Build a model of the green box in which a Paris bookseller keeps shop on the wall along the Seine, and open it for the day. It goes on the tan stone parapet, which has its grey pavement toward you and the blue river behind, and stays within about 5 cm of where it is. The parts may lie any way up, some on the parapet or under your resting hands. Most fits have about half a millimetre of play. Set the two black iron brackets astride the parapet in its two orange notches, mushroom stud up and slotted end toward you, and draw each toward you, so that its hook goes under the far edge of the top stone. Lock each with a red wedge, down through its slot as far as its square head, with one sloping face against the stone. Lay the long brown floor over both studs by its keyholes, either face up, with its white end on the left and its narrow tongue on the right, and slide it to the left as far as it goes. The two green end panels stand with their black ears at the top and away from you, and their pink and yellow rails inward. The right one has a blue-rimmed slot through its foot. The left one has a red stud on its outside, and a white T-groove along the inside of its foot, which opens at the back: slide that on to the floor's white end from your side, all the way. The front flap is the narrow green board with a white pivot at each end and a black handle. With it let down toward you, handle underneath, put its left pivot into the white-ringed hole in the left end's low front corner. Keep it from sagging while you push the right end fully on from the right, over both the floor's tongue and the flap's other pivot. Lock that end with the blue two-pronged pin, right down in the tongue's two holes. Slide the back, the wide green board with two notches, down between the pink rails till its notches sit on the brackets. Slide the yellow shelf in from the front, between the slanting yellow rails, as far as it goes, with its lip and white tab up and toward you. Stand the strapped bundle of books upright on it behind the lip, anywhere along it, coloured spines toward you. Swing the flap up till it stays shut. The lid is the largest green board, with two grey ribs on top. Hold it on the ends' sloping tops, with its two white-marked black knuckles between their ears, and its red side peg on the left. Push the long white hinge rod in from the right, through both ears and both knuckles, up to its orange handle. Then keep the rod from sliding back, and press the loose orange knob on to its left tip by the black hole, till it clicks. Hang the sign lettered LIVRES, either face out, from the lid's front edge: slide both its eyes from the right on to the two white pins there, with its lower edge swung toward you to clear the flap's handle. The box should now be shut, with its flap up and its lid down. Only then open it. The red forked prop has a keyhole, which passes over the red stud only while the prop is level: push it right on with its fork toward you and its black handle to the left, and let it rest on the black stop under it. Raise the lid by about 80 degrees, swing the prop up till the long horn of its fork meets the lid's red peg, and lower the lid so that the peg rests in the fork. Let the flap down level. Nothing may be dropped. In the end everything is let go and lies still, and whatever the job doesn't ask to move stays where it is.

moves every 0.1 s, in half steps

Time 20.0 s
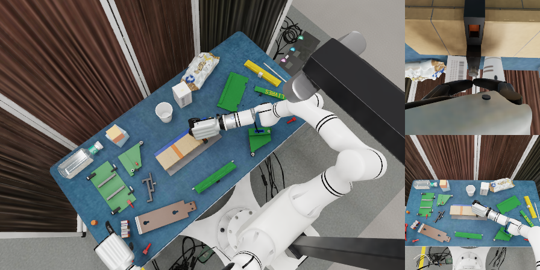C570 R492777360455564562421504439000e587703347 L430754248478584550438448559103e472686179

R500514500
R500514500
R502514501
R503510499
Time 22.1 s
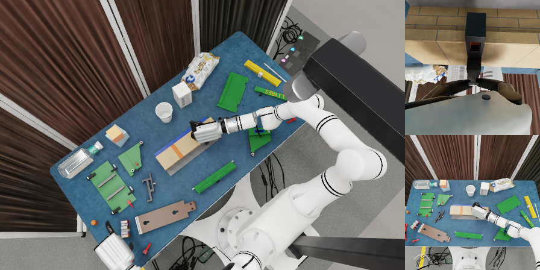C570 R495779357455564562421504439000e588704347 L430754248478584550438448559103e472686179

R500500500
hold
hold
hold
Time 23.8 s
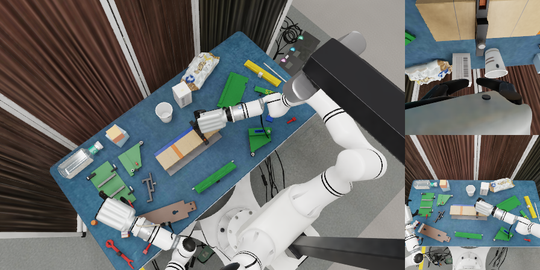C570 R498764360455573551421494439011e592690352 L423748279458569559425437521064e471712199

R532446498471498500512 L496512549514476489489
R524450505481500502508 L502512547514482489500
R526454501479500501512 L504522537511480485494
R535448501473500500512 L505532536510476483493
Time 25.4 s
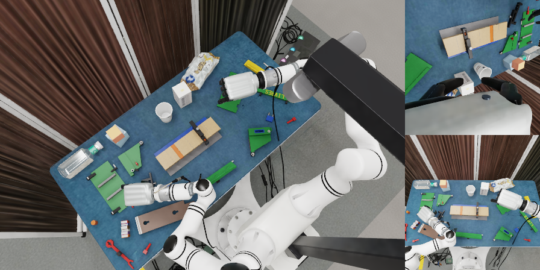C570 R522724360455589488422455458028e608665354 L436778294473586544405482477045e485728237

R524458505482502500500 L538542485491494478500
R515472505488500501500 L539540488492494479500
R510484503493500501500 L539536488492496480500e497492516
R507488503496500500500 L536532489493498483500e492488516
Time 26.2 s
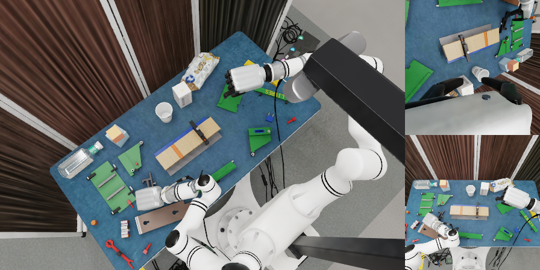C570 R526718361455587481422451462028e610662353 L447790289488593534404498473045e486727240

L511516501497500496500e490484517
L504512497495502497500
L500508500
L499510502
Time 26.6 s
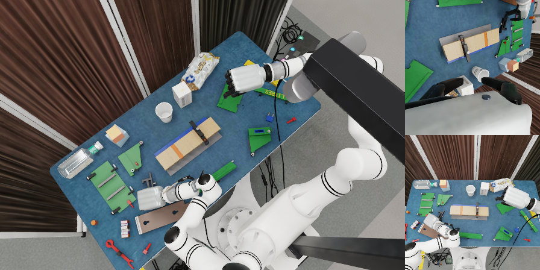C570 R526718361455587480422451462028e610662353 L448793289491594533404500473045e485725243

L498512504e495488515
L502510505e491484518
L499502502
hold
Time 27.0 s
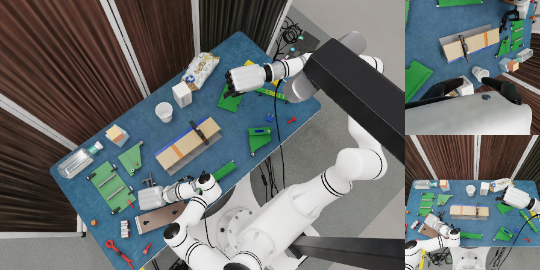C570 R526718361455587480422451462028e610662353 L449794290491594533404500473045e484724245

hold
hold
L496502503
L497506505
L499512506
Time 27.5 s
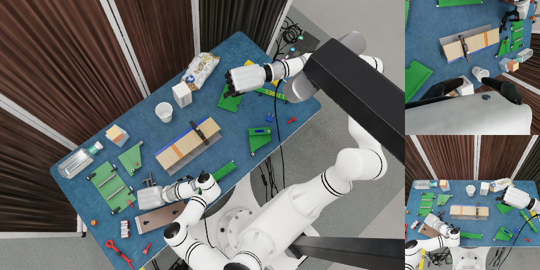C570 R526718361455587480422451462028e610662353 L448795290490594533404499473045e484724245

L503516508
L502512505e498488519
L502510505e493484519
L499508502
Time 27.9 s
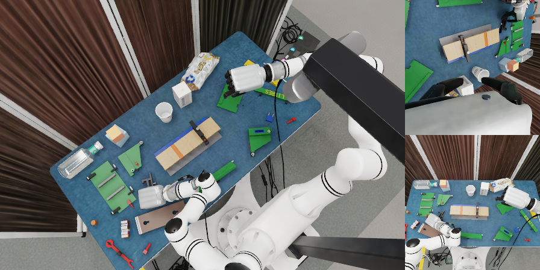C570 R526718361455587480422451462028e610662353 L448797291491594533404500473045e485722248

L499506502
L502508501
L504508502
L502508501e497490512
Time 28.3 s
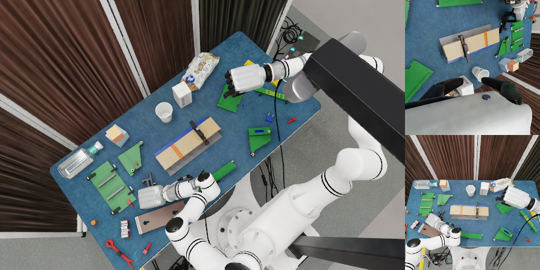C570 R526718361455587480422451462028e610662353 L448799291491594533404500473045e485722248

L502508501e496486513
L500506500
L500500500
hold
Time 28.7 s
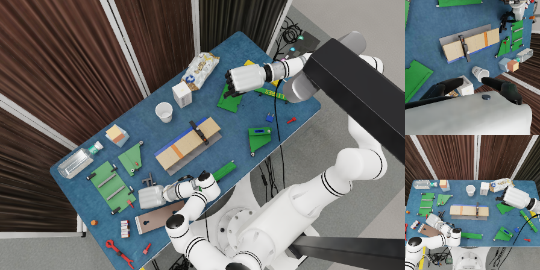C570 R526718361455587480422451462028e610662353 L448799291490594533404500473044e485721250

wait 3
L500498500500500500486
L500496500500500500486
L500498500500500500490
hold
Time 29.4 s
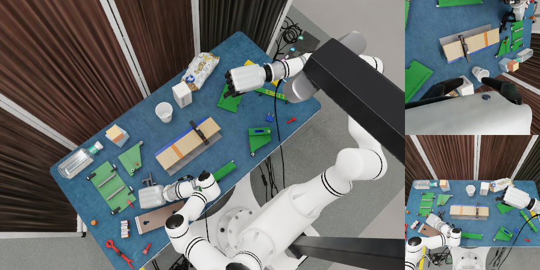C570 R526718361455587480422451462028e610662353 L448799291491594533404500473026e485720250

L500502500500500500477e496490509
L500502500500500500479e496490509
L500500500498500499482
L500500500500500500482
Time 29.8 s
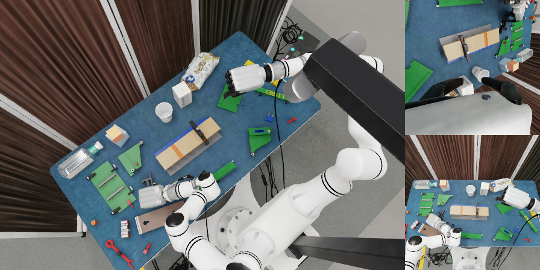C570 R526718361455587480422451462028e610662353 L448799291491594533404500473024e484719251

L500502500500500500482
hold
hold
hold
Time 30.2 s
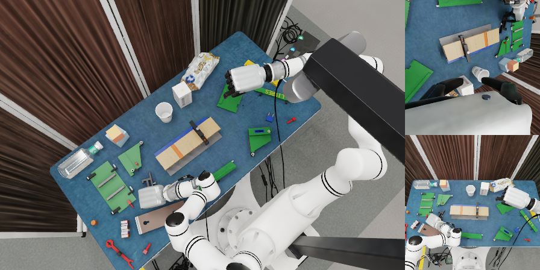C570 R526718361455587480422451462028e610662353 L448799291490594533404499473024e484719251

hold
R491500491 L500494500
R479500483 L500488500
R458498467 L499470502501500498490
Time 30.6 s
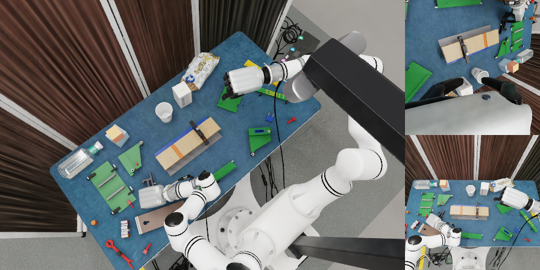C570 R523718358455587481421451462028e610661353 L449798291492594533404501474024e483718252

R446496456 L497454505
R458496462 L494460504502498501490
R457498464 L498464514503494495490e483468516
R448500460 L500462527505492489490e482460523
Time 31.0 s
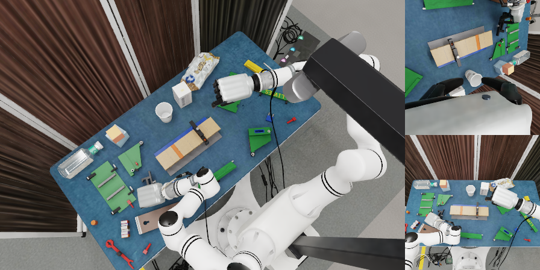C570 R514718351455587481421451462028e606659352 L449791293494594533404505471024e480713253

R446498452 L498458532507492490490
R448504455 L505462545508490484490
R449510458 L512460559509486476490
R462510468 L505468549509490482490
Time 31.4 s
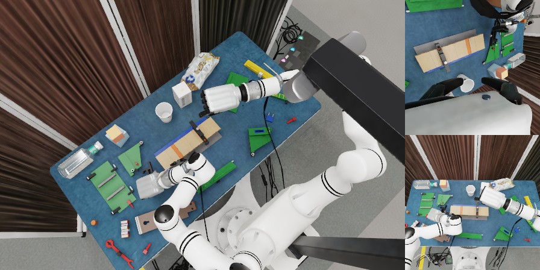C570 R504720343455587481421451462028e601660352 L451784302504593537408519465024e478706257

R474514481 L509468546510490483490
R477518487 L518464551511490477490
R481518489 L516462554512492479490
R486512493 L520464547511494481490
